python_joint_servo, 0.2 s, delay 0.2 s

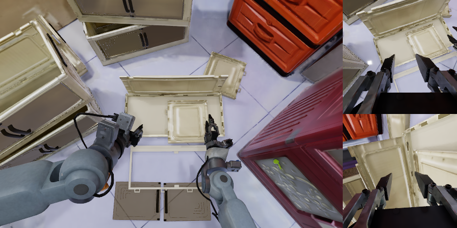R joints -62 69 0 75 124 15 -4, 561 -174 137, 90 11 -41, -42 10 -90, 45. L joints 11 -39 48 -121 -108 26 -64, 469 101 333, 56 -14 -82, -24 -97 0, 39. Camera 323 -36 1016, 27 3 -96, 9 -100 0
right.servo_j([-1.087, 1.210, 0.009, 1.316, 2.169, 0.254, -0.066])
right.gripper.move(0.045)
left.servo_j([0.190, -0.679, 0.831, -2.108, -1.877, 0.456, -1.122])
left.gripper.move(0.039)

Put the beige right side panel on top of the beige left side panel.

right.servo_j([-1.220, 1.110, -0.037, 1.115, 2.077, -0.020, -0.560])
right.gripper.move(0.050)
left.gripper.move(0.040)
